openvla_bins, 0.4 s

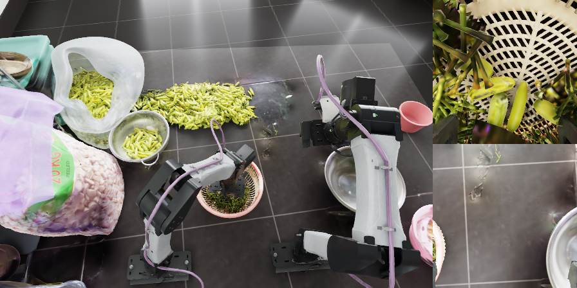R 291 -25 688, -2 7 100, 100 -8 2, 90. L 39 179 896, 0 52 85, 99 15 -9, 69. Camera 892, -2 -52 -86

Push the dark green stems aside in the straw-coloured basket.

128 128 128 128 128 128 255 129 127 129 129 68 29 199
